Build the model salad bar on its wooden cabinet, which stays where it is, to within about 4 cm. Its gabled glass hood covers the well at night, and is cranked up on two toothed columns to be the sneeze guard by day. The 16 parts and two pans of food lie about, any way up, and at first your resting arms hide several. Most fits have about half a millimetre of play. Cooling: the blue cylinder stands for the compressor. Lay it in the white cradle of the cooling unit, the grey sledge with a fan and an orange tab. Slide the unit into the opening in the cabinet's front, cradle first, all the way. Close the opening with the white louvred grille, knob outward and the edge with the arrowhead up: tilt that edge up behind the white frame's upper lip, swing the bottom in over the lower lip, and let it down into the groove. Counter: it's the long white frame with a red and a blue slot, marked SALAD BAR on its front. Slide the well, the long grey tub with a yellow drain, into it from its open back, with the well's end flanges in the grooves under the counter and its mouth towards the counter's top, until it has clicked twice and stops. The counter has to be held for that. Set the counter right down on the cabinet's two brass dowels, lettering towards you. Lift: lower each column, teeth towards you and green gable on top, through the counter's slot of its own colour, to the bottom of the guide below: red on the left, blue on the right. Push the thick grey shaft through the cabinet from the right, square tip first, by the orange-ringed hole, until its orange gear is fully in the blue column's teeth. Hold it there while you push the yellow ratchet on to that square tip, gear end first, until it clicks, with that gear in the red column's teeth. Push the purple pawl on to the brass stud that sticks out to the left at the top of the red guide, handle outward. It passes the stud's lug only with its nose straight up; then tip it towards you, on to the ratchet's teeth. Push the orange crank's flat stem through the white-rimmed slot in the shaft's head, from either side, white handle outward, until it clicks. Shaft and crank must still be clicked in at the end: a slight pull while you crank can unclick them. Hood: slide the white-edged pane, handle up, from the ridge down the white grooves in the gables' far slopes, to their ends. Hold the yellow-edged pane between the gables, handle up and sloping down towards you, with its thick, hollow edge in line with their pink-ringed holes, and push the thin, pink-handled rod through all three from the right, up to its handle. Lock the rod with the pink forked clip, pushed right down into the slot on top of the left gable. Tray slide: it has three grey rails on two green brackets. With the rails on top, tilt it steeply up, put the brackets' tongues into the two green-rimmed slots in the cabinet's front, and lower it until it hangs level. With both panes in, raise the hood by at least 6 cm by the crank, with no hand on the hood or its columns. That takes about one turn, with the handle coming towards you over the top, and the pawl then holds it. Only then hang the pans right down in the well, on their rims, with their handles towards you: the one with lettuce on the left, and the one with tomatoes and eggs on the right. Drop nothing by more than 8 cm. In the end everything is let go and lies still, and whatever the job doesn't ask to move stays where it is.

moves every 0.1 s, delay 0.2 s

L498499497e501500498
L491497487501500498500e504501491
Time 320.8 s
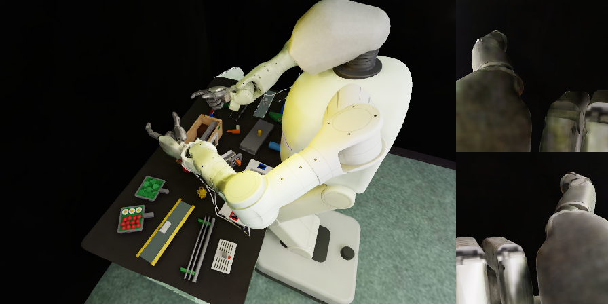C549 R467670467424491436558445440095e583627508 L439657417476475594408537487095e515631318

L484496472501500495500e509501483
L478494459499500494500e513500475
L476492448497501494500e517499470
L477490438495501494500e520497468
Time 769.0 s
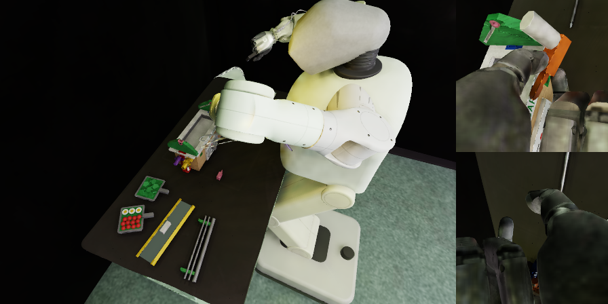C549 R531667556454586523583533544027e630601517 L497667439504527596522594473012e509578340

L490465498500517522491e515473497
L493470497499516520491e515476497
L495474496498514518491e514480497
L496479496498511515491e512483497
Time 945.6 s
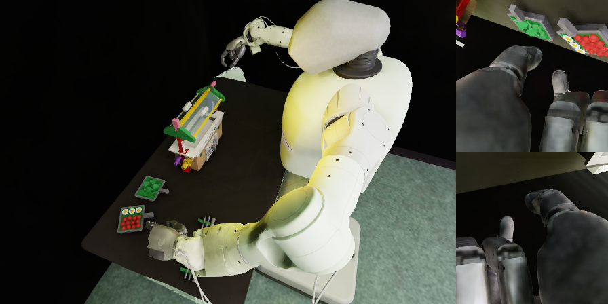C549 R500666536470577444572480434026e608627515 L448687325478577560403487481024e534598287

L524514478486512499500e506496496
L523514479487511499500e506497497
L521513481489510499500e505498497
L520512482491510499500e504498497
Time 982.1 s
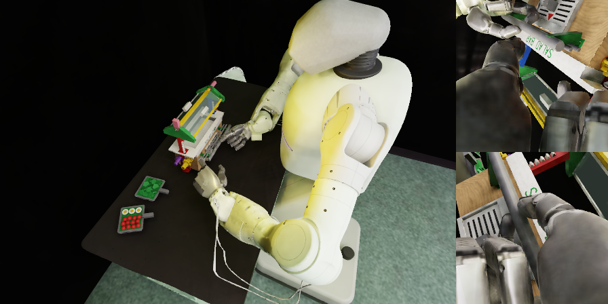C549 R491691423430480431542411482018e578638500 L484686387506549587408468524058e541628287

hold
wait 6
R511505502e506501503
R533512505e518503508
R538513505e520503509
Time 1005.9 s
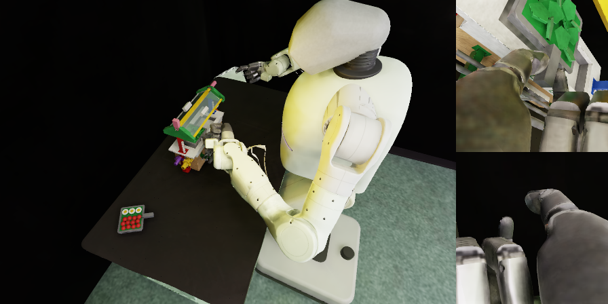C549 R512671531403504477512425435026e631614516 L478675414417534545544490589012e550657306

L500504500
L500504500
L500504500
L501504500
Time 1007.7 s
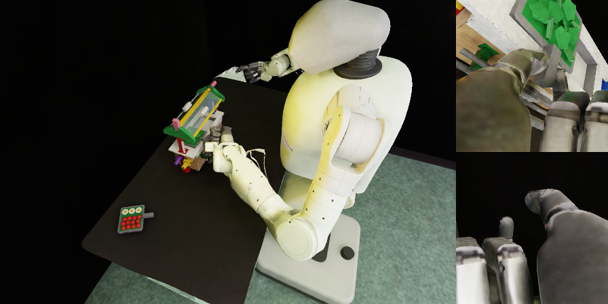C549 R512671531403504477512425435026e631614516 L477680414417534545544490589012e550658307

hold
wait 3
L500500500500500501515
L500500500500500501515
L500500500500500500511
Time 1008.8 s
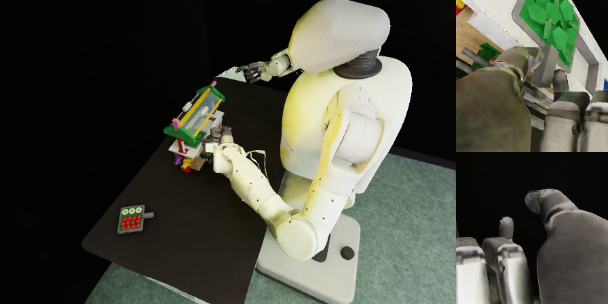C549 R512671531403504477512425435026e631614516 L477681415417534545544490589022e551658306

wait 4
L509496494e506496491
L527488483e516487475
L531487482e517484472
L516494491e508491486
L503499498
hold
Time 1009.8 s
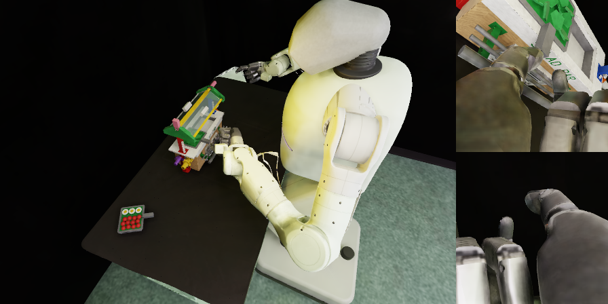C549 R512671531403504477512425435026e631614516 L486676410417534545544490589022e555654300

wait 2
L496504491500499499500e502497496
L485513469499497498500e507491488
L474521443498496496500e512483479
L471522427498496496500e513477475
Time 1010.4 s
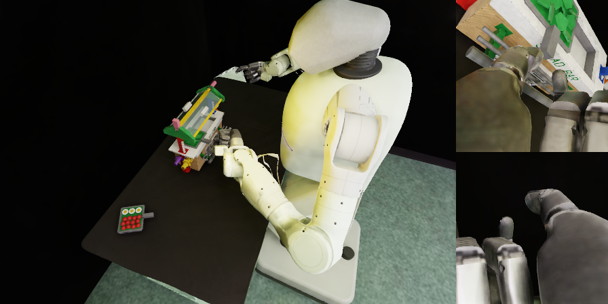C549 R512671531403504477512425435026e631614516 L485678406417535544543490590022e556653297

L473515424498496497500e512474475
L479506435498497497500e508476480
L488501460e504484488
L496500485e502494495
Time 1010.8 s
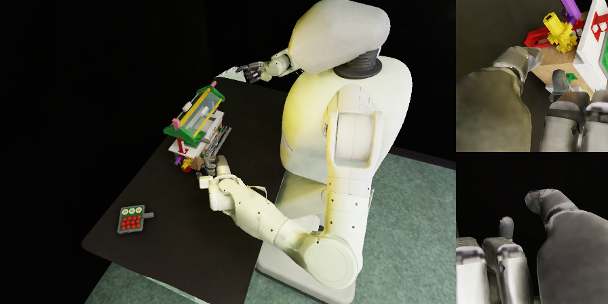C549 R512671531403504477512425435026e631614516 L473684376417540538537490592022e561644288

L500500497
hold
hold
hold
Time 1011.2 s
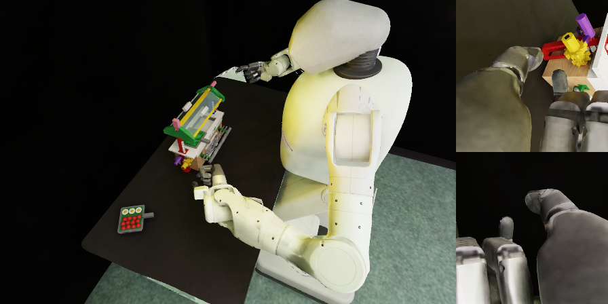C549 R512671531403504477512425435026e631614516 L471685369417541537536490593022e562641286

L493502496500497500500e500504502
L475509484500491501500e499512508
L455517470499484503500e496521516
L445523463499479503500e493527524
L445528464499478501500e489529530
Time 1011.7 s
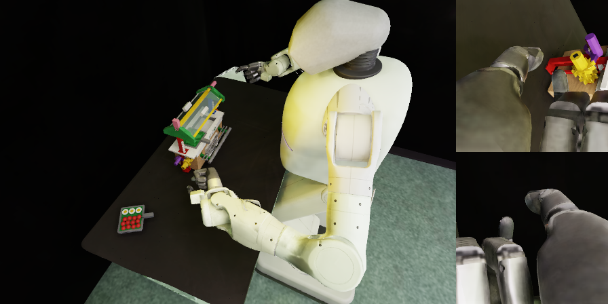C549 R512671531403504477512425435026e631614516 L464688364413540528527491596022e561645289

L451532469499479499500e485528533
L461531479500482498500e484523533
L472526489500487498500e486516528
L484516496500493498500e490509518
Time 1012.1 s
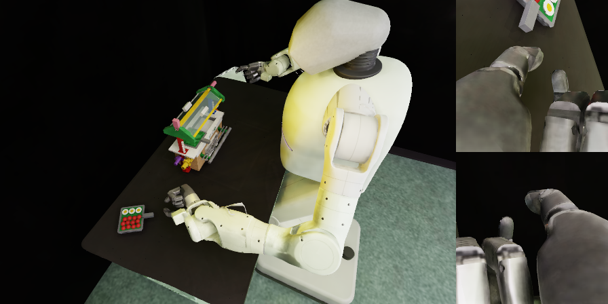C549 R512671531403504477512425435026e631614516 L442700349408540499496493600022e557655300

L494506500e496503507
hold
hold
hold
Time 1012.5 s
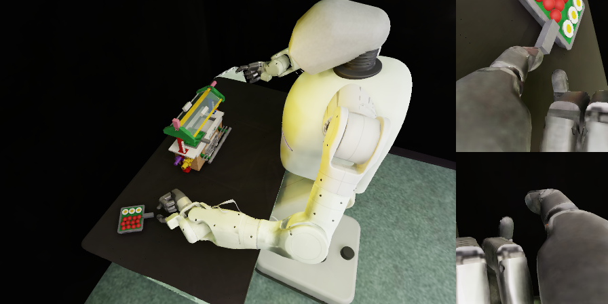C549 R512671531403504477512425435026e631614516 L436706347410542491487494599022e553659307

hold
L496501499500500500507
L492502498500500500507
L491502499
L492502499
L493502499
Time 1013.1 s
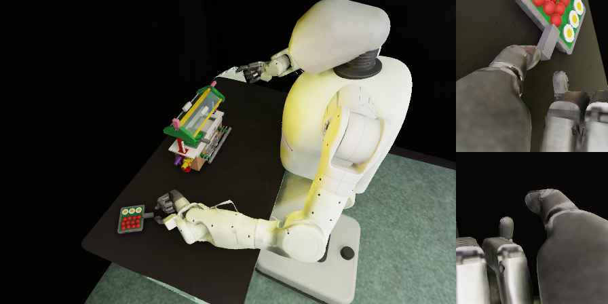C549 R512671531403504477512425435026e631614516 L434707347410542491487494599028e551659308

L493502499
L494502499
L497501500
L497501500
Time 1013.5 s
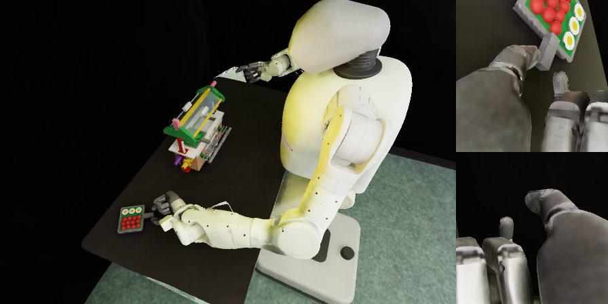C549 R512671531403504477512425435026e631614516 L431708346410542491487494599028e548659310

L496502500
L496502500
L496501500
L496501500
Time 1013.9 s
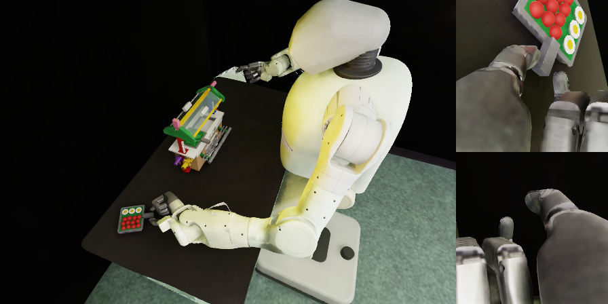C549 R512671531403504477512425435026e631614516 L429708346410542491487494599028e547659311

L497501501
L497501501
L497502500
L497502500
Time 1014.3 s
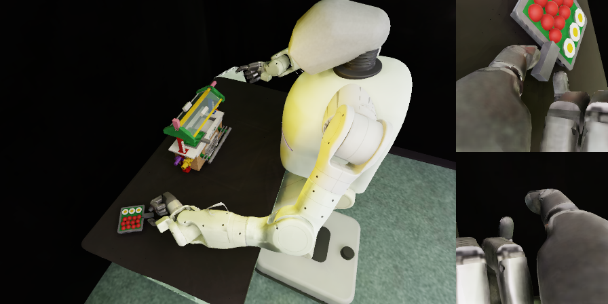C549 R512671531403504477512425435026e631614516 L428709346410542491487494599028e545659312

L497501500
L497501500
hold
L499501501501500500488
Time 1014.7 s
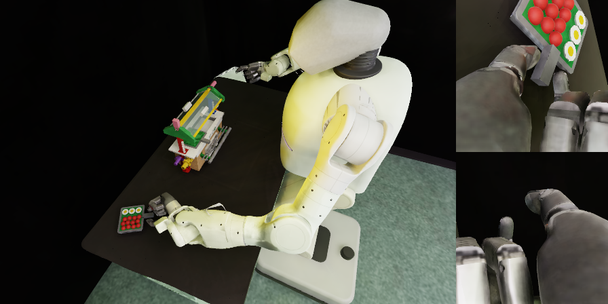C549 R512671531403504477512425435026e631614516 L426710345410542491487494599028e544658313

L500503502501500500488
L500503502500501500495e497497498
L500501501500500500484e497496497
L499499499500500501483
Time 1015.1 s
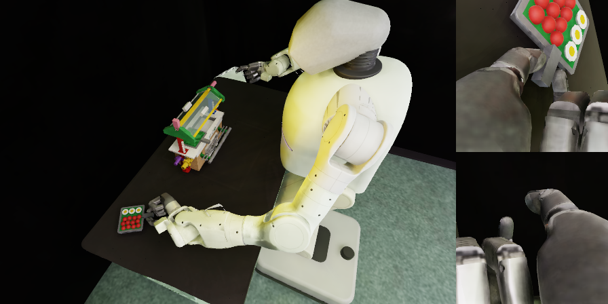C549 R512671531403504477512425435026e631614516 L426711346410542491487493599017e543658313

L500500499500500500491
L500500499499500500491
L500500500499500500491
hold
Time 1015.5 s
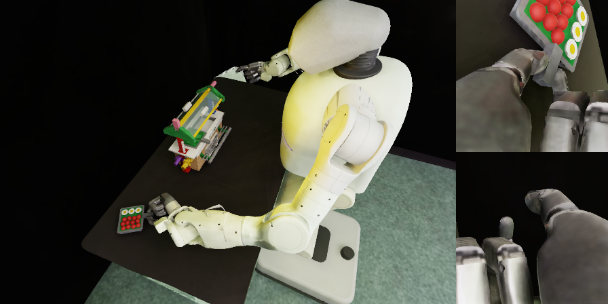C549 R512671531403504477512425435026e631614516 L426711346410542491487493599012e542657313

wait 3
L500497500
L500493500
L504482500501501501491
L509473502
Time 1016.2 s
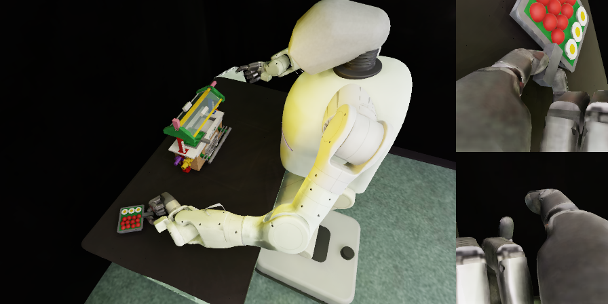C549 R512671531403504477512425435026e631614516 L426710346410542491487493599012e543657312

L512482502500501502491
L513493503500502502491
L513496504501502501491
L512495504501501501491
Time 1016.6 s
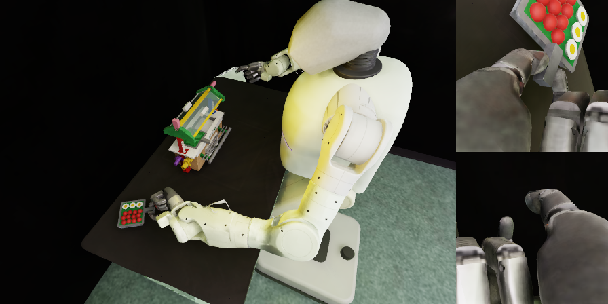C549 R512671531403504477512425435026e631614516 L430702348409540493489492599012e548657307

L512496503501501502491
L512496503501502502491
L512496504
L512496504500502502491
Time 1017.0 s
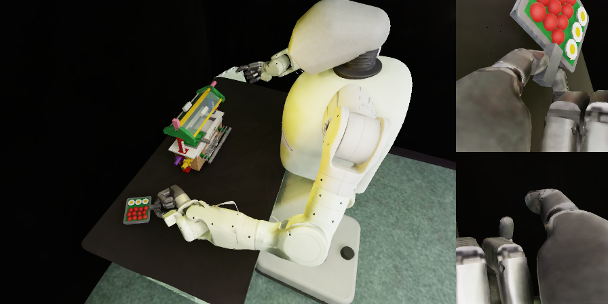C549 R512671531403504477512425435026e631614516 L435700349408538496492490599012e552657304

L512496504
L512495504501501501491
L512495504501502501491
L512495504
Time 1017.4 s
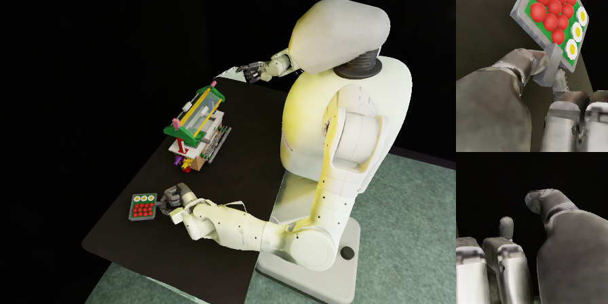C549 R512671531403504477512425435026e631614516 L440698351407536498494490599012e556656302

L512495504501502501491
L512496504
L512495505501502501491
L512495505
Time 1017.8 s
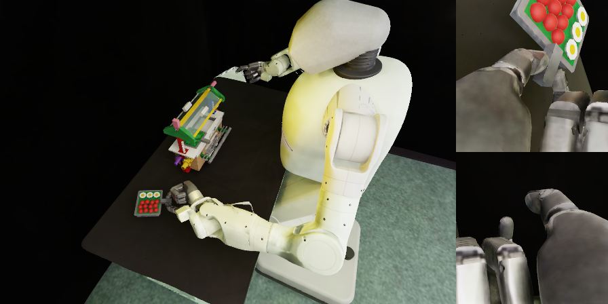C549 R512671531403504477512425435026e631614516 L445696353406535501497488599012e560655299

L512495505501501501491
L512495505501502501491
L511495505
L511495505500502501491
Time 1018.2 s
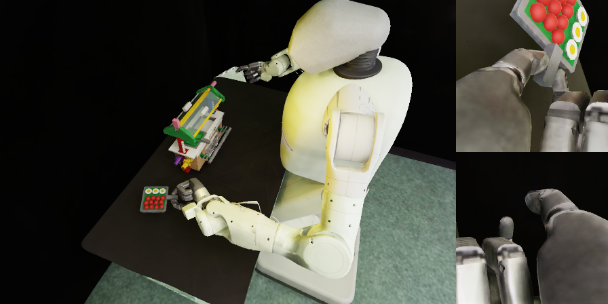C549 R512671531403504477512425435026e631614516 L451694356406533504500487599012e564655297

L512495505
L512494505501502501491
L511495505
L511495505500502501491
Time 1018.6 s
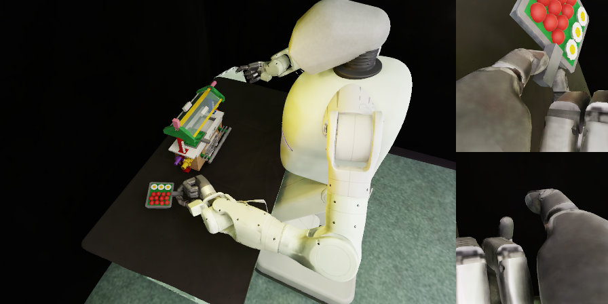C549 R512671531403504477512425435026e631614516 L456691358406532507502486599012e567653295

L511495506
L511495507501502500491
L511495507
L511494507501502501491
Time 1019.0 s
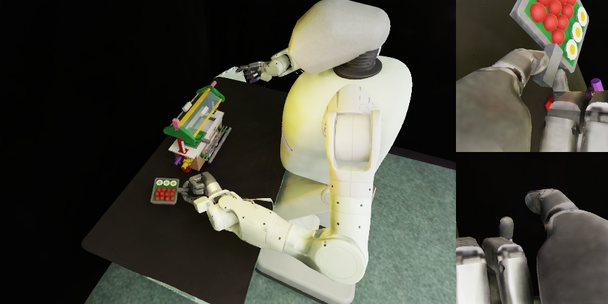C549 R512671531403504477512425435026e631614516 L460689361405531509505486599012e570652294

L510495506
L510495506500502500491
L511495507
L511495507501502500491
